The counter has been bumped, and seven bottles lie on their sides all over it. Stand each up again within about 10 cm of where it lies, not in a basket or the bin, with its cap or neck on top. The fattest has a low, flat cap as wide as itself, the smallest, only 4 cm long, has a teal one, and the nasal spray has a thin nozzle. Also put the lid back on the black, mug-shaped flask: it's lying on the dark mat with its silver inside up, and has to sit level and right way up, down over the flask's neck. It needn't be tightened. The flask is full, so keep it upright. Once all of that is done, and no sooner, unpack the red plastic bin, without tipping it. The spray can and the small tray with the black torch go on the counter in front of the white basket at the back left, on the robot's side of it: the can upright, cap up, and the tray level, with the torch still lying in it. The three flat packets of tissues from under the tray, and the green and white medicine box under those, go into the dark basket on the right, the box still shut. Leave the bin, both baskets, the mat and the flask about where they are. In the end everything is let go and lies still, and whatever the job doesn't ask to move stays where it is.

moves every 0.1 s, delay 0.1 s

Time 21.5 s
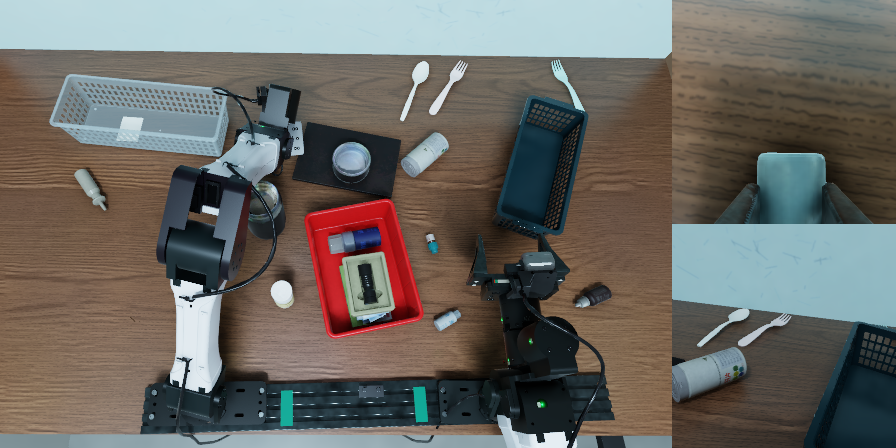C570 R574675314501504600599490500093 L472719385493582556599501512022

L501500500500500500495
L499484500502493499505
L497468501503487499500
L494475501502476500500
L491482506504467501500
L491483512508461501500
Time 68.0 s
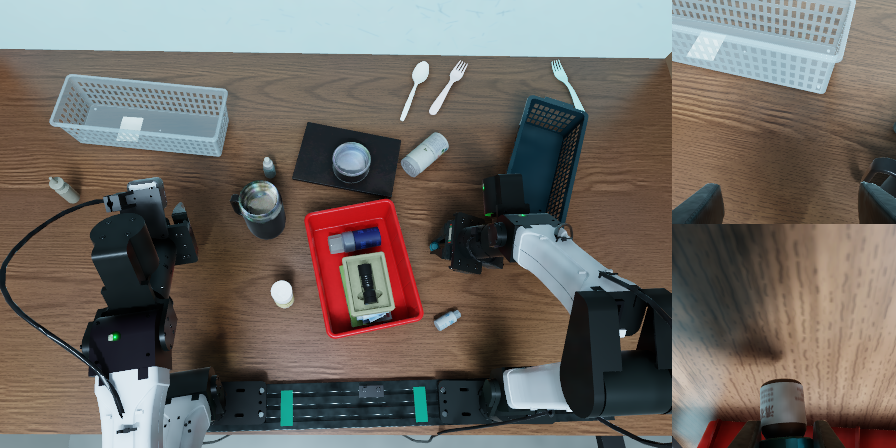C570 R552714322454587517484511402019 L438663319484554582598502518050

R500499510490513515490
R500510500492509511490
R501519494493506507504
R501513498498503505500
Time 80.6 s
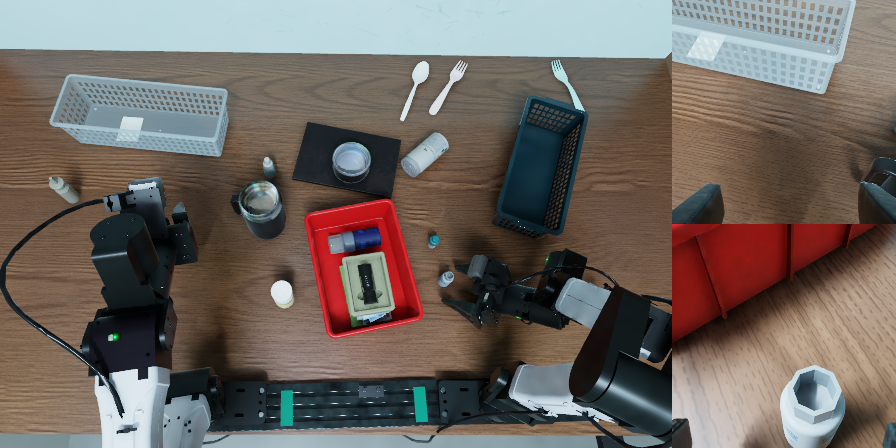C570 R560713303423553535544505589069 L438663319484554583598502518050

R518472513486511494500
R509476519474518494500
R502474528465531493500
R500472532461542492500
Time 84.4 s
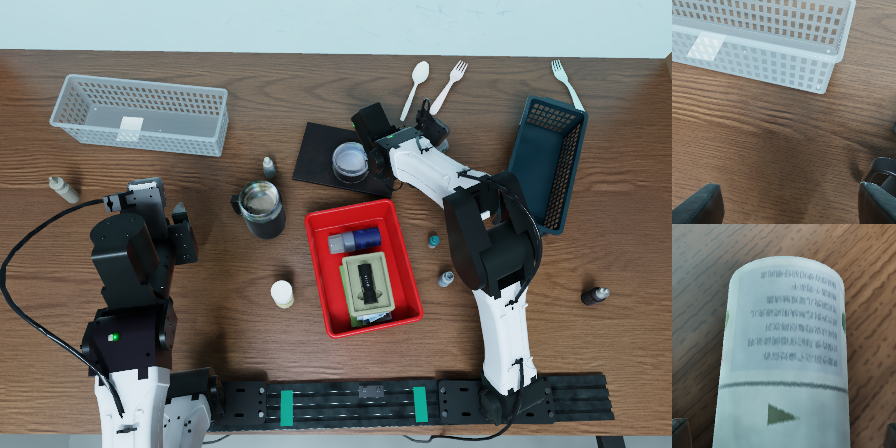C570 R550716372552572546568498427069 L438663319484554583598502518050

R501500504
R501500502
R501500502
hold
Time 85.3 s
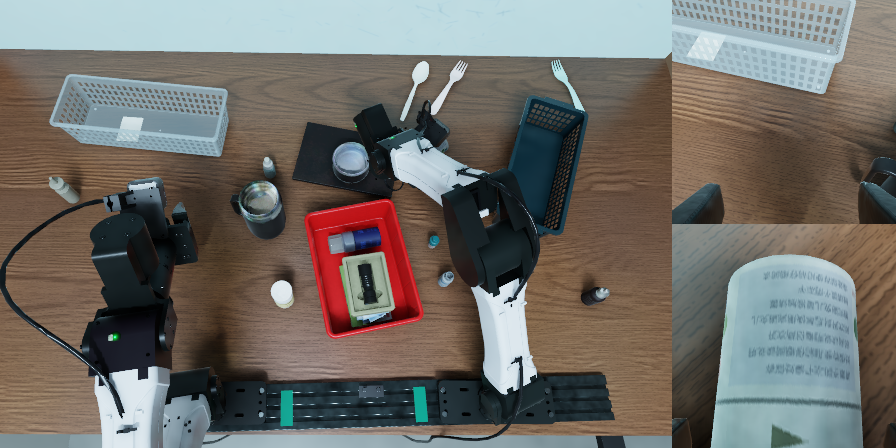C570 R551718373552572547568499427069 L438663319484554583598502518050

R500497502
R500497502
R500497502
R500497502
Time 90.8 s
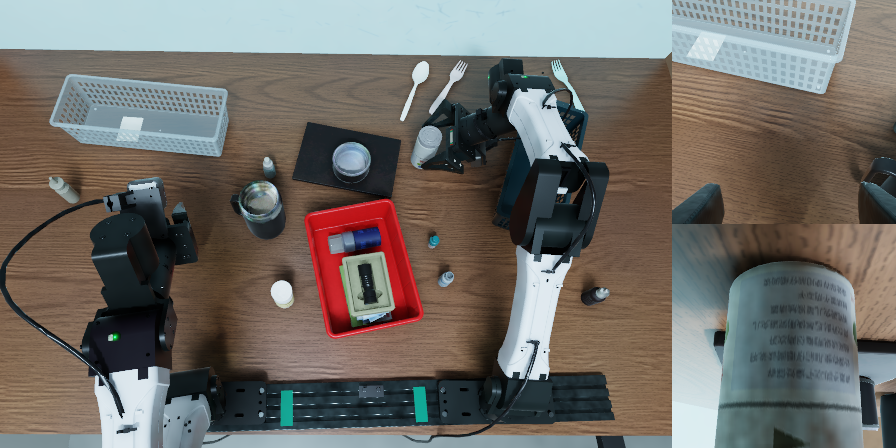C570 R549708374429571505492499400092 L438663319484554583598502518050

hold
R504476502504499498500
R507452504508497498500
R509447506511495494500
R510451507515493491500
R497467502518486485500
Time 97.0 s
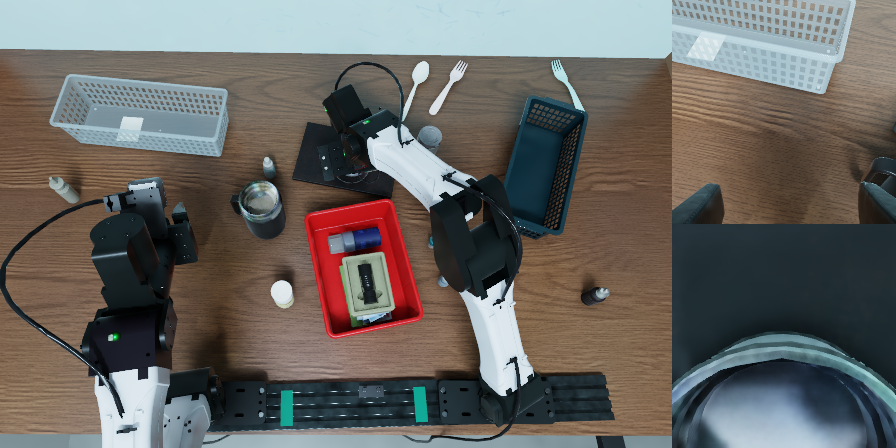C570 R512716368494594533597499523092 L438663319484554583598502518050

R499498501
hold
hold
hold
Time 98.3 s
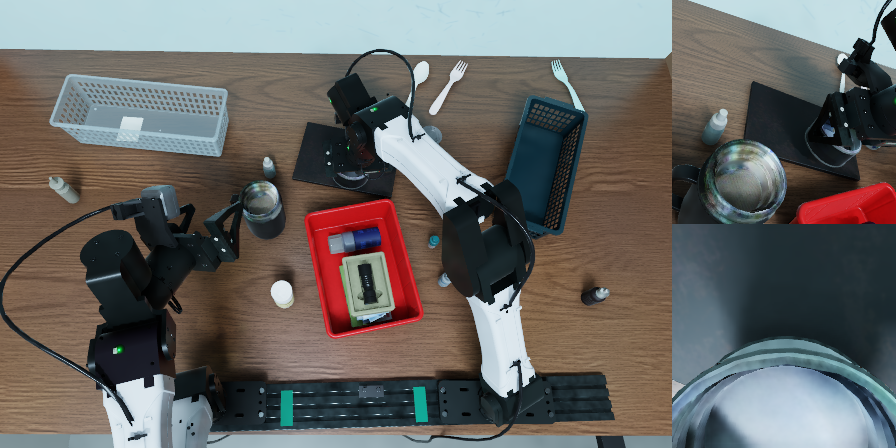C570 R511704360483596521598515512079 L460659318541533585584449479092

R486418428467531548490 L561501470484543454500
R487428427462529546490 L559503466478545460500
R487434431460525544490 L553503466477542469500
R489436433458523543490 L545505468476537477500
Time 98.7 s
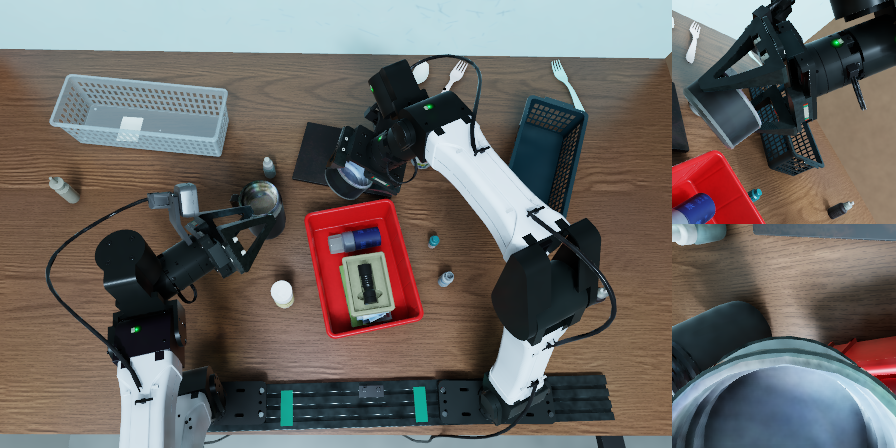C570 R509680342447584505581552472079 L478655314581508558542423452092

R492438435457520541490 L535509477479526486500
R495441437456517539490 L528510485483517491500
R498450444460511535490 L520506493493508496500
R500459450464507531490 L514501499500502499500
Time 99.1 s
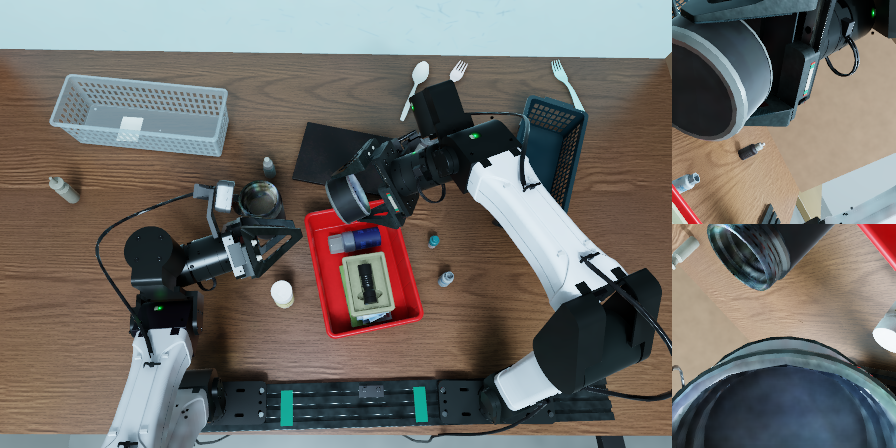C570 R508666325419558493548559435079 L490655309594501533517413454092

R501470460472504524490 L507502501
R503478466477502518490 L502502503501497501500
R502485479487500512490 L500502503501497501500
R502491489495499507490 L500502502
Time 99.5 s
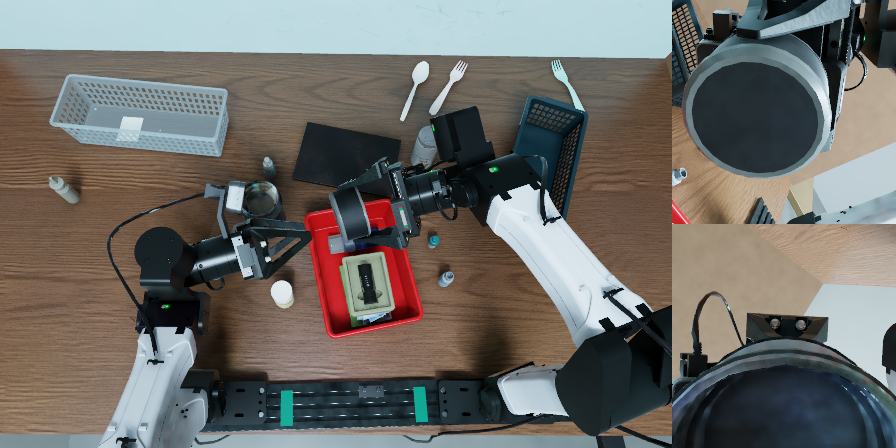C570 R508659316407535486530548417079 L492656308595501532516412454092

R502493492499499505490
R502495492500499504490
R502495492500499503490
R502495491500499503490
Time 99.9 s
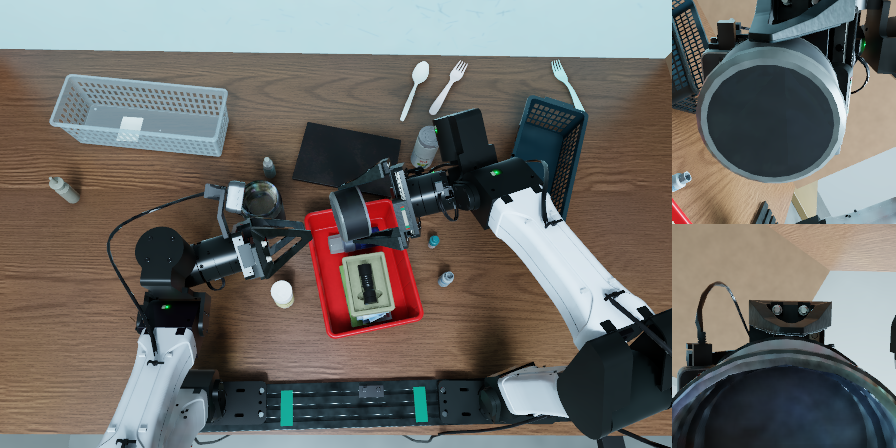C570 R508658316407533486529548417079 L492656309594501533517413453092

R502495492500499503490
R502495492500499503490
R501494493
R501495495
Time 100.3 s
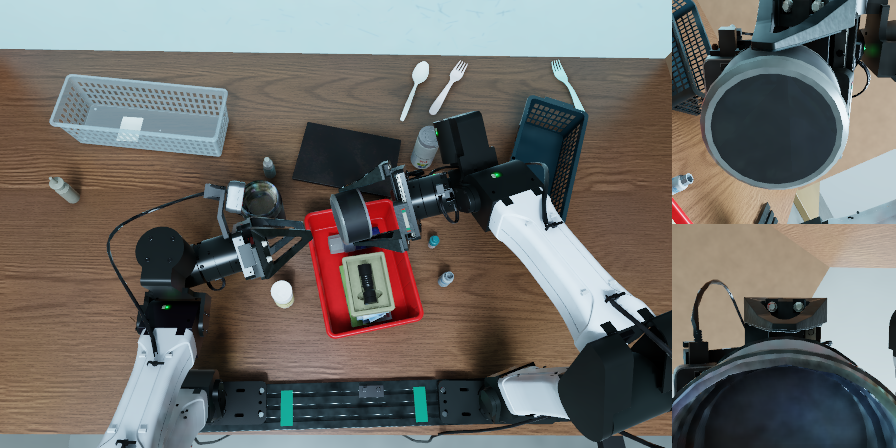C570 R508658315406532486529548417079 L492656309594501533517413453092

R500497497
hold
hold
hold
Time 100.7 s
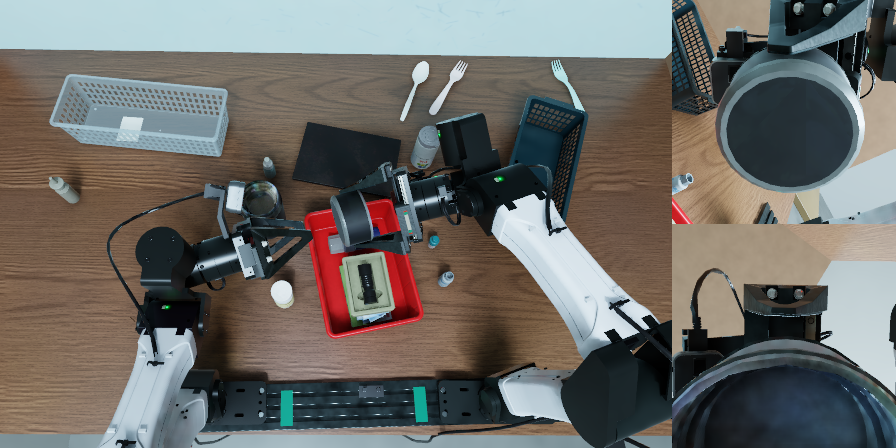C570 R508657314406531485529549417079 L492656309594501533517413453092

hold
L514500509499498499500
L528500518499495499500
L534499521499494499500
L531495523500493499500
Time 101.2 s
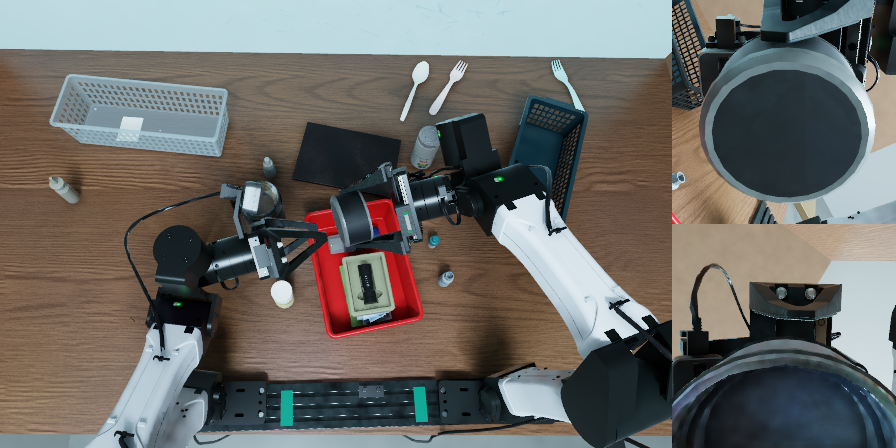C570 R508657314406531485529549417079 L499658309595502531516412455092

L523487520504495498500
L519484518505496498500
R499500498 L514487512503498499500
R499500498 L510487508503500499500
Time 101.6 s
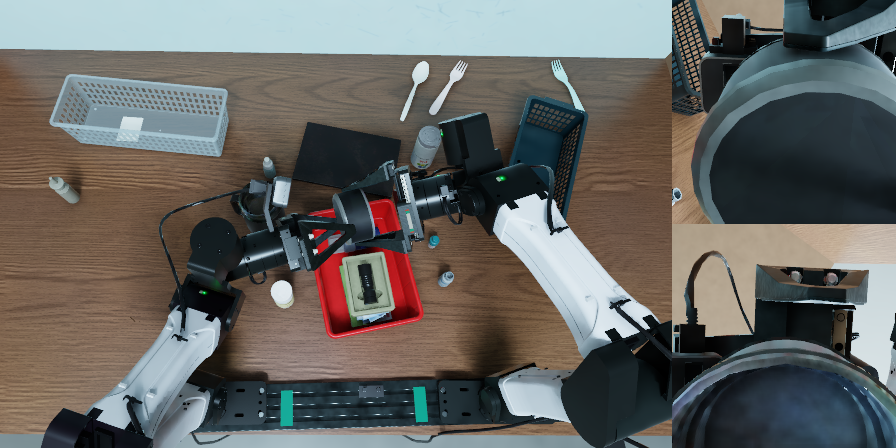C570 R509657314406531487528549417079 L508659312595503532517412456092

R499499498 L505487507503500498500
R499500498 L503488506503500498500
R499499498 L502487506503500498500
L502488505503500499500
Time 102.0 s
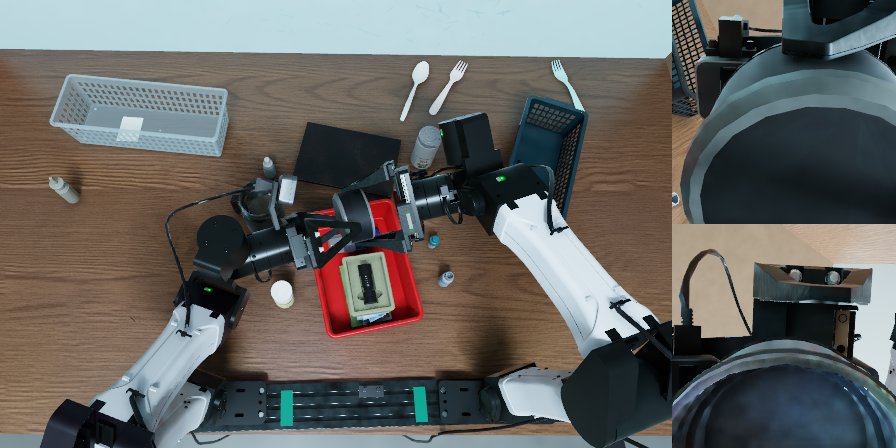C570 R509657314406531487528549417079 L509659313595503532517412456092

L502488505503500499500
L502488505503500499500
L501491504
L501494503
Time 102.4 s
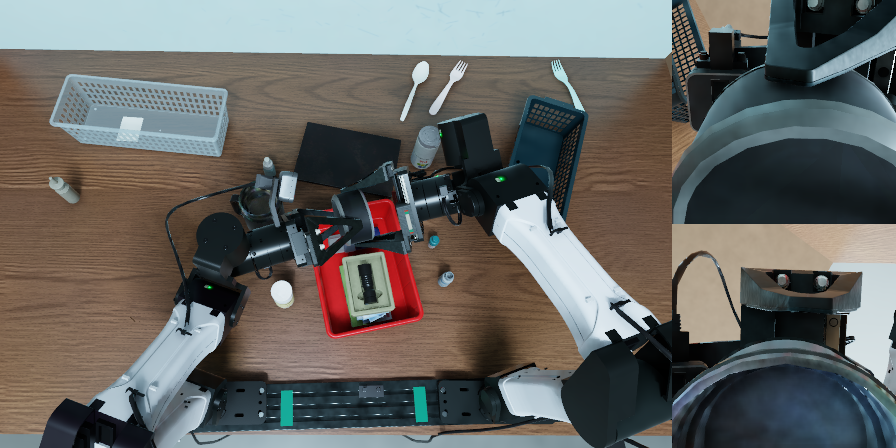C570 R508657314406531486528549417079 L509657314595501532517413454092

L500497501
L500498501
hold
L500500500500500500479
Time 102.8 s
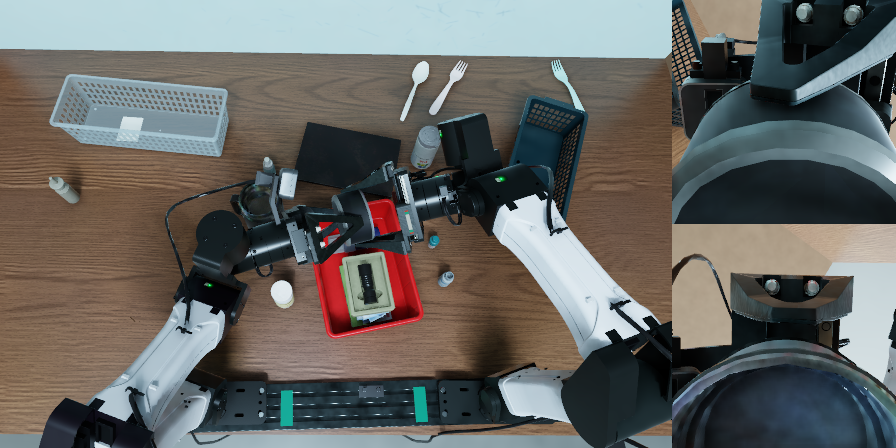C570 R509657314406531486528548417079 L510656314595501532517413453092

L500500500500500500479
L500501500500500500489
L500500500500500500492
L500500500500500500492
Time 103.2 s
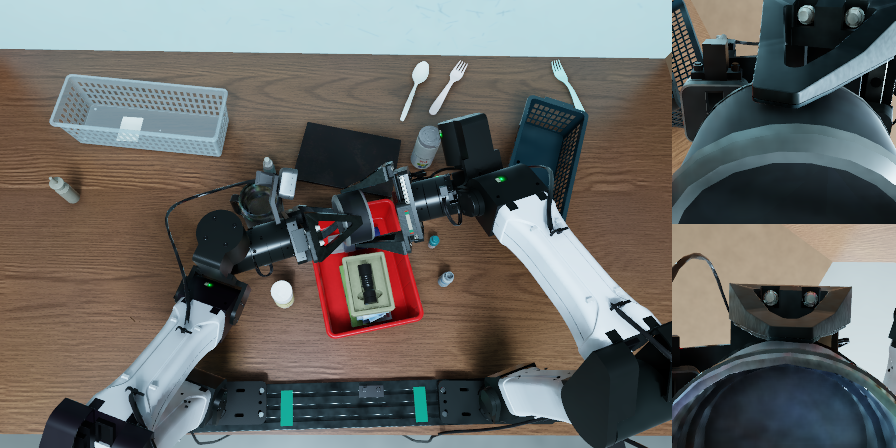C570 R509657314406531486528549417079 L510656314595501532517413454079

L500500500500500500492
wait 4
R500500501500500500514
R500500501500500500514
R500500501500500500510
hold
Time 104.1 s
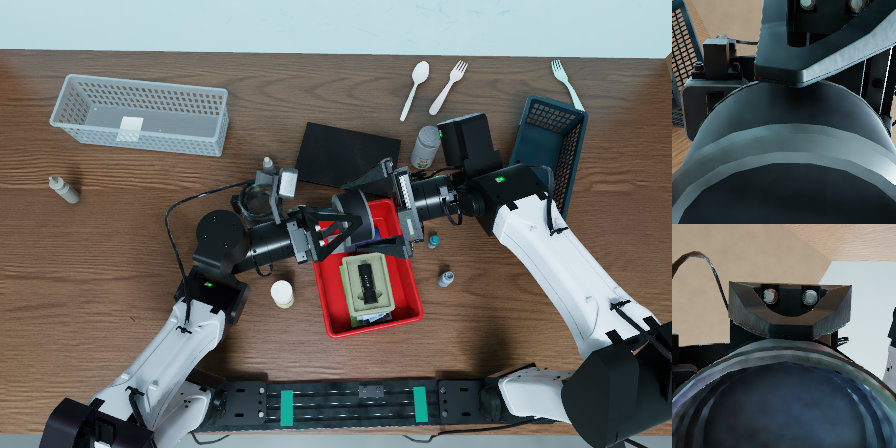C570 R509657314406531486528549418092 L510656314595501532517413454079

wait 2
R513500509505498501500
R527499517511496502500
R538502525517497500500
R544508527521498497500
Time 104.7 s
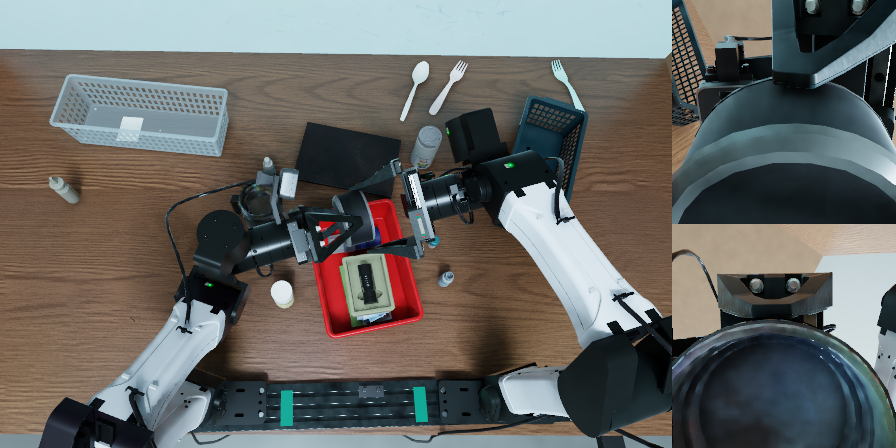C570 R514656314407532483531545416092 L510656314595501532517413454079

R546512519531498486500 L485506495500500502490
R549516514539499474500 L471511490501500504490
R557524509543500463500 L466509503503495512490
R566526504543502457500 L470509514505493519490
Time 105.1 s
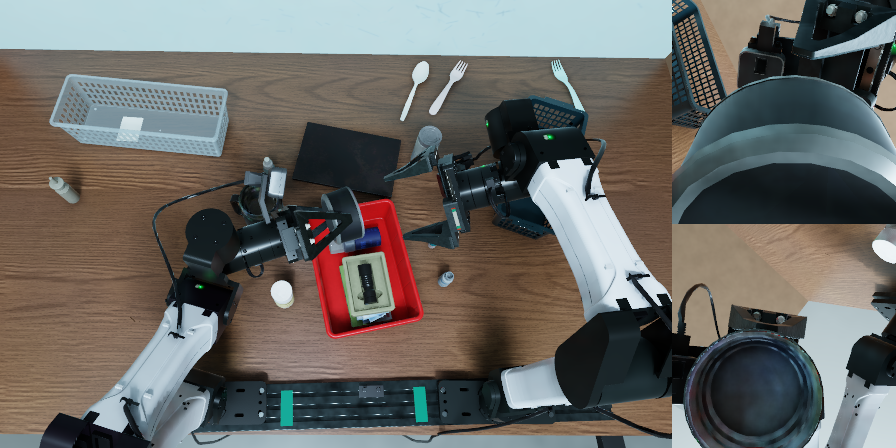C570 R527658319412546493537561430092 L504658315593505536521412458079

R571526503541503454500 L468516528502491532490
R574527506537504453500 L462520537501490543490
R575524507535504452500 L455524538498493552490
R576520507533504451500 L450524538496497556490
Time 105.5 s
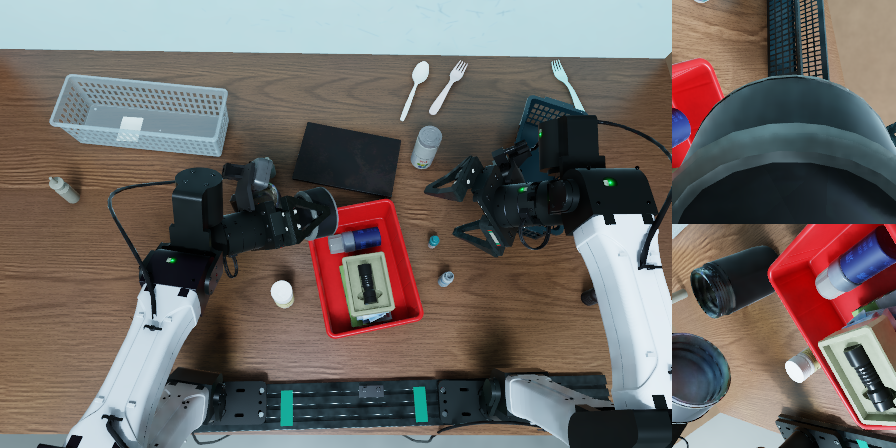C570 R546661319436573525562568460092 L494667320581545538554418481079

R575517505531504450500 L451519534495504555490
R574515504530504450500 L452518530491508554490
R572514502527505450500 L453517526488509551490
R570513500524505451500 L454516525486509548490
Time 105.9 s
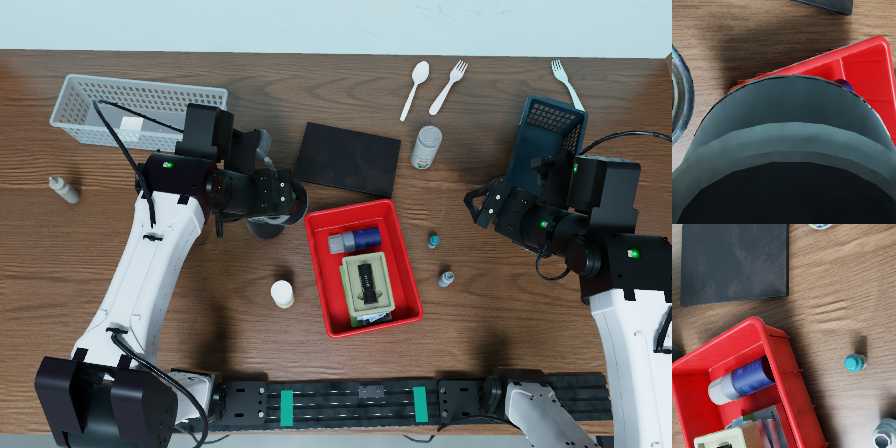C570 R564662320471576558587547483092 L480673328544587522590457492079

R563512499519507456500 L461514521487509541490
R555512497515508461500 L468512519489508534490
R543512497509507470500 L478512512492507524490
R535512497506507477500 L486512508494505517490
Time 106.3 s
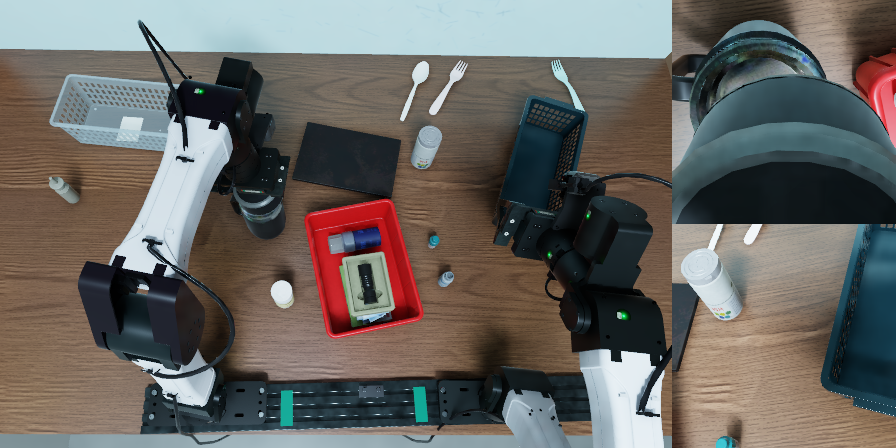C570 R579663321500561579599513490092 L470677334508600503599493488079

R524510500503506487500 L494513504497503508490
R515510500502506495500 L501515502499501502490
R512508501500506498500 L502511499
R511508500499506499500 L502511495
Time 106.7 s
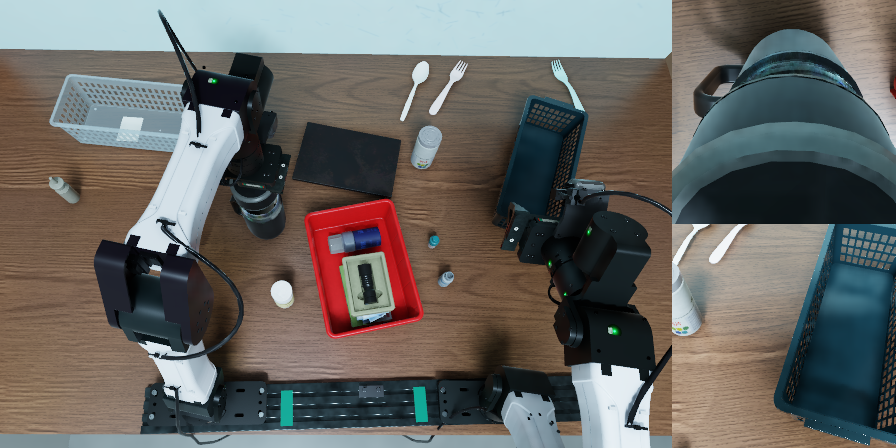C570 R583663321508555583599502489092 L468680337500600502599501485079

R511508500499506499500 L501509493496500500490
R511508500499506499500 L501509493496500500490
R511508500498506499500 L501509493496500500490
R511508500498506499500 L501509493496500500490
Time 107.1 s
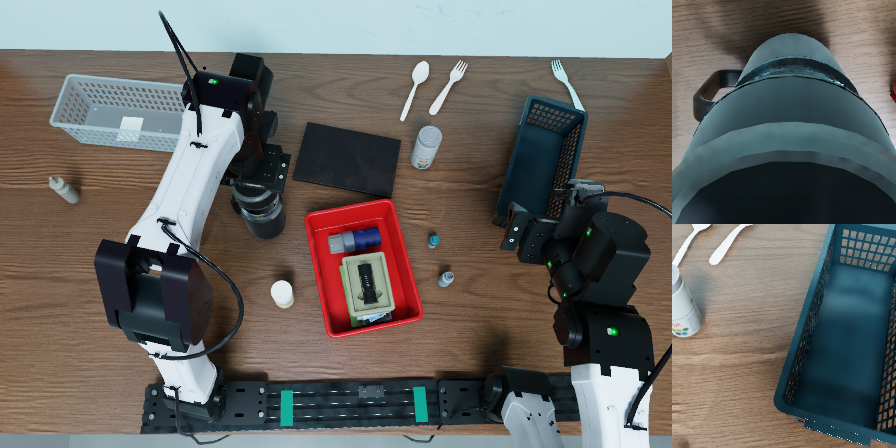C570 R584663321508555583599502489092 L468680337500600501599501485079

R509507500499505499500 L501508494
R506506500499503500500 L501505496
R504504500 L501503498
R501502500
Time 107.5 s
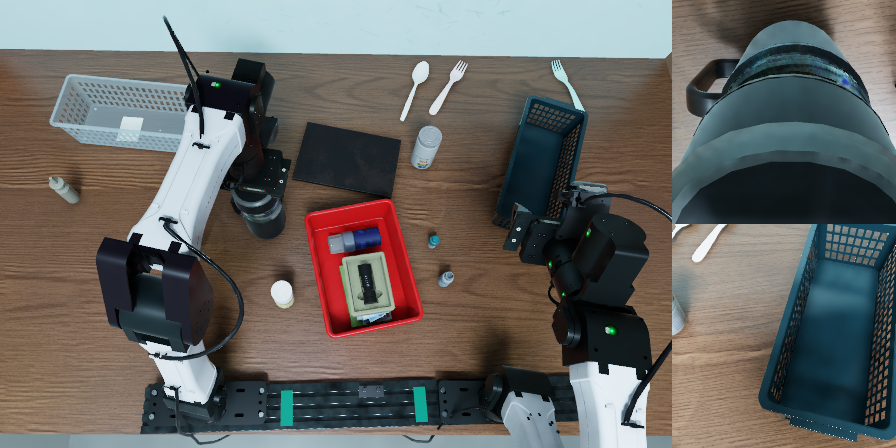C570 R586665321512555583599501485092 L468682336499600499599501485079

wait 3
L501502500
L502504500
L502506500
L501506500
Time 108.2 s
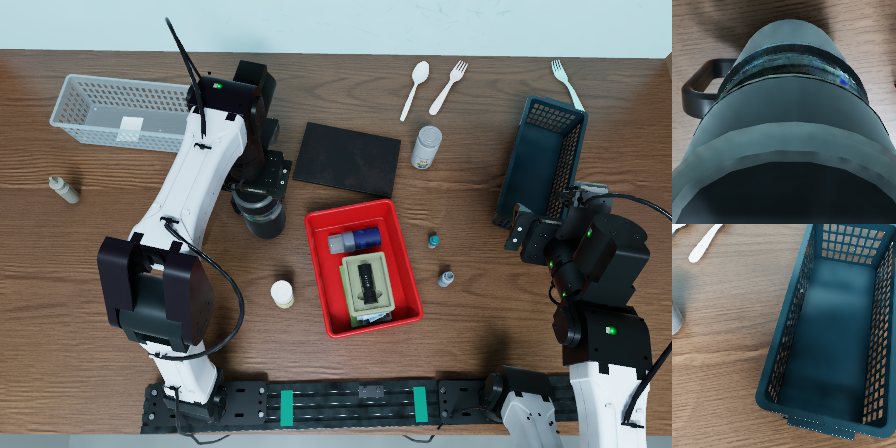C570 R586665321512555583599501485092 L469683336499600499599501485079

L500507500
L500506500
L500506500
L500506500
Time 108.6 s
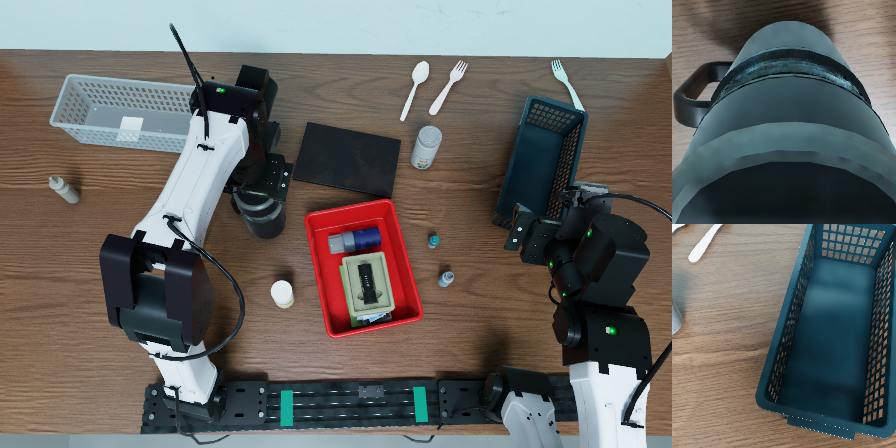C570 R586665321512555583599501485092 L469685336499600498599501485079

L500507500
L500508499
L500505498
L500505498
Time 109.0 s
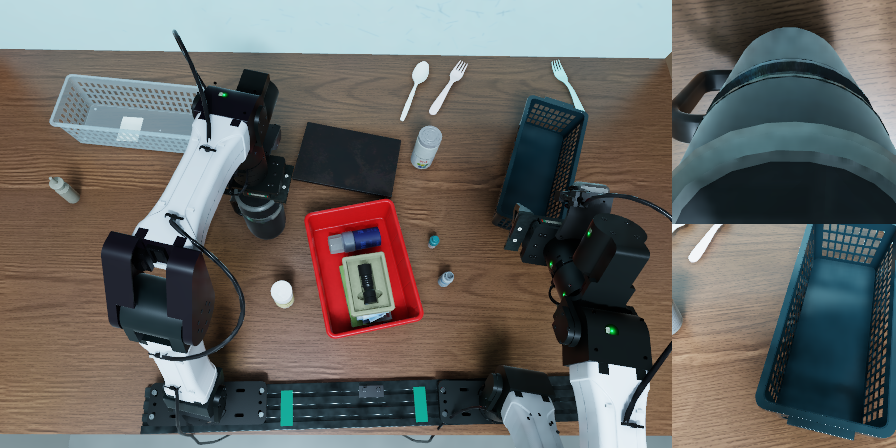C570 R586665321512555583599501485092 L469688336499600499599501485079

L500506498
L500505498
L500505498
L500506498
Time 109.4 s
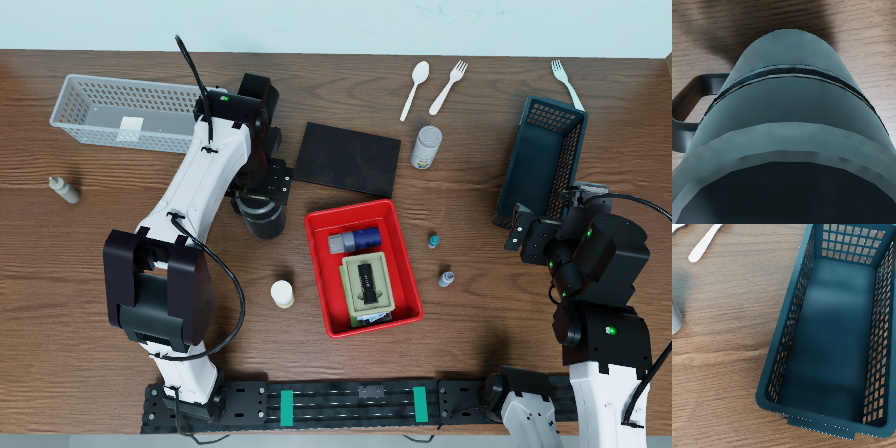C570 R586665321512555583599501485092 L469690336499600499599501485079

L500504498
L500504499501500500490
L500505500
L500500500
